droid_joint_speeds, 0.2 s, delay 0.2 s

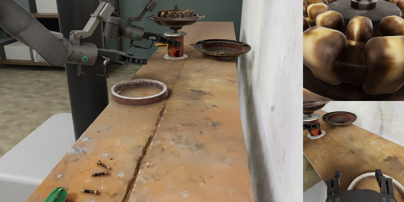R joints -23 37 -51 -81 5 -36 -8, 177 -46 95, 65 71 -27, 74 -67 1, 71. L joints 32 22 29 -71 -22 -48 40, 232 336 64, 89 37 -28, 39 -92 1, 63. Camera 429 -897 330, -22 90 -39, 97 23 -3

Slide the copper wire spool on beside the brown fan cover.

[0.00, 0.00, 0.00, 0.00, 0.00, 0.00, 0.00, 0.00, 0.01, 0.03, -0.01, 0.00, -0.04, -0.02, -0.02, 0.32]
